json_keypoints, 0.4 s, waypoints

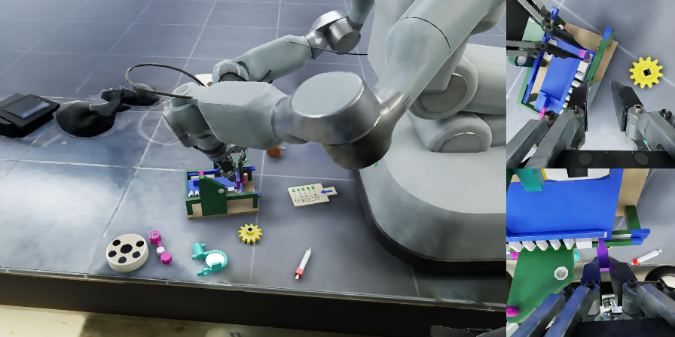R 398 23 104, -9 70 -71, -99 -13 0, 11. L 414 84 174, -20 -35 -92, -51 83 -21, 22. Camera 368 863 873, -1 -76 -65, -100 2 0
{"right": {"points": [407.9, -60.8, 189.5, 413.2, 25.0, 104.3, 382.1, 21.1, 104.2]}, "left": {"points": [437.9, 125.9, 283.8, 403.5, 101.7, 169.5, 425.3, 66.3, 178.3]}}

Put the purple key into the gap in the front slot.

{"right": {"points": [407.8, -61.4, 181.0, 407.2, 23.5, 95.6, 387.3, 21.0, 95.6]}, "left": {"points": [438.6, 126.7, 284.0, 403.8, 102.7, 169.6, 425.6, 66.6, 178.7]}}
